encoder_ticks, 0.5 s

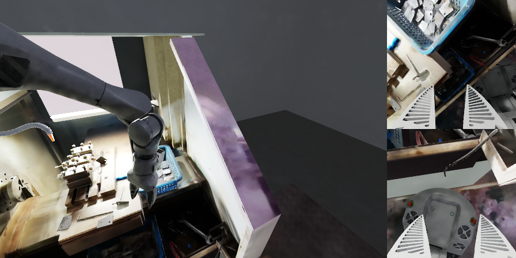R joints -87 5 -23 -119 -11 -73 -7, 200 -63 -207, 20 6 -98, 26 -97 0, 119. L joints -70 32 142 -105 -159 45 49, 441 226 104, 2 22 -98, -39 -90 -21, 68. Base. Camera 54 26 646, 87 0 -50, -1 -100 -1
1056,2105,1790,692,1926,1212,1973,119,1247,2413,3665,849,239,2564,2603,68,0,0,2048

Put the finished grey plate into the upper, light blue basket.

1056,2105,1790,692,1926,1212,1973,119,1210,2445,3735,832,244,2518,2558,68,0,0,2048
